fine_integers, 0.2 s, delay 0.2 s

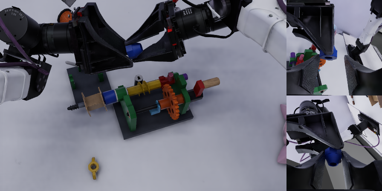R 344 0 257, -11 92 -37, -45 -38 -81, 30. L 332 15 257, -3 -99 13, -88 9 47, 46. Camera 3 12 706, 47 -5 -88, -1 -100 5
34433,-15,25742,-19340,3814,4129,2964,33194,1489,25715,12726,-7829,8558,4620

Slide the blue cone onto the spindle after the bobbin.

34466,-19,25693,-19347,3820,4121,0,34032,1054,26316,12671,-7818,8846,4618
